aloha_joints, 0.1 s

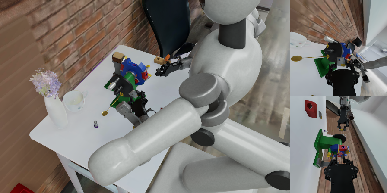R joints 43 67 -109 -90 -51 2 -68, 320 -164 128, 49 87 11, -22 0 98, 20. L joints -64 53 137 -113 -97 -64 -9, 328 61 163, 70 -71 2, -56 -52 64, 32. Camera -76 710 983, 32 -60 -73, -88 -47 0
[-1.109, 0.929, 2.394, -1.980, -1.693, -1.113, -0.163, 0.45, 0.748, 1.174, -1.905, -1.564, -0.885, 0.037, -1.179, 0.28]

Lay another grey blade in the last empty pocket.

[-0.967, 1.004, 2.224, -1.988, -1.862, -0.985, -0.314, 0.00, 0.748, 1.174, -1.905, -1.564, -0.885, 0.037, -1.179, 0.29]
